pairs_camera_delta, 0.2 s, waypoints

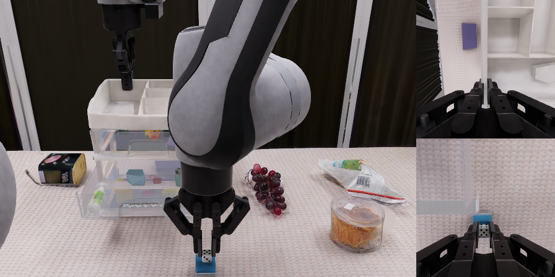R -2 165 604, 0 92 39, 100 -1 1, 14. L -171 -123 815, 0 92 39, 2 39 -92, 5. Camera 445, 0 -92 -40

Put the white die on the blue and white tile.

R: position x=-1 y=+3 z=+1 grip=-14 | L: rotation rx=+0.0 ry=+0.0 rz=-0.1 grip=-5
